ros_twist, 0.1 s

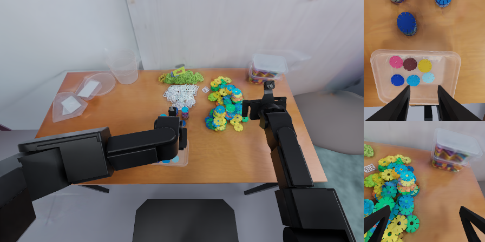R 605 -277 130, 85 -10 -52, -2 -99 17, 99. L 440 58 85, 9 0 -100, -4 -100 0, 39. Base. Camera 219 25 641, 50 0 -87, 0 -100 0

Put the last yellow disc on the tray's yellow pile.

right_twist: {linear: {x: 0.000, y: 0.000, z: 0.000}, angular: {x: 0.00, y: 0.00, z: 0.00}}
right_gripper: {position: 0.099}
left_twist: {linear: {x: -0.001, y: 0.123, z: 0.080}, angular: {x: 0.01, y: 0.00, z: -0.03}}
left_gripper: {position: 0.039}
cmd_vel: {linear: {x: 0.000, y: 0.000}, angular: {z: 0.00}}
